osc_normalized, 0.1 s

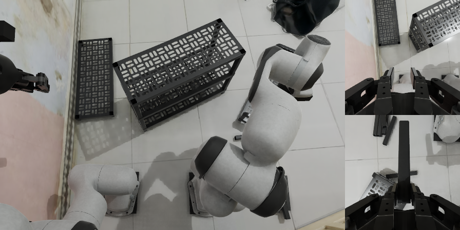R 302 -479 348, -28 2 -96, -3 100 3, 21. L 180 279 747, 28 0 -96, 1 -100 0, 30. Camera -50 -39 1190, 35 0 -94, 1 -100 1

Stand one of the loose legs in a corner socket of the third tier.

[0.073, 0.072, 0.103, 0.011, -0.053, 0.099, 1.00, 0.000, 0.000, 0.000, 0.000, 0.000, 0.000, 0.30]
